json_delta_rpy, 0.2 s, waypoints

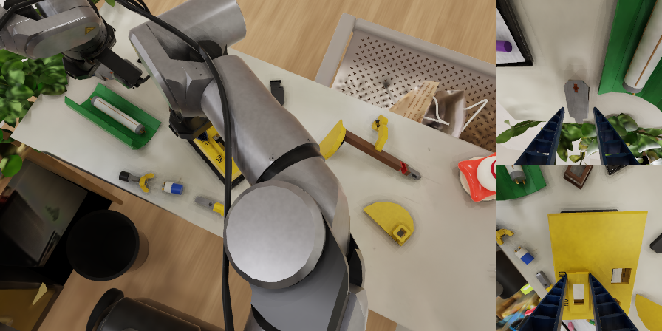R 446 -5 116, -1 0 -100, 87 -50 -1, 28. L 526 304 50, 14 24 -96, -98 17 -10, 39. Camera 228 -157 758, 27 10 -96, 35 -94 0

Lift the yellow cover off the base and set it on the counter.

{"right": {"position": {"x": 0.1, "y": 1.5, "z": 21.2}, "rotation": {"roll": 0.3, "pitch": -0.2, "yaw": 0.2}, "grip": 0.00}, "left": {"position": {"x": 0.0, "y": 0.3, "z": 0.1}, "rotation": {"roll": 0.0, "pitch": 0.0, "yaw": -0.1}, "grip": 0.37}}
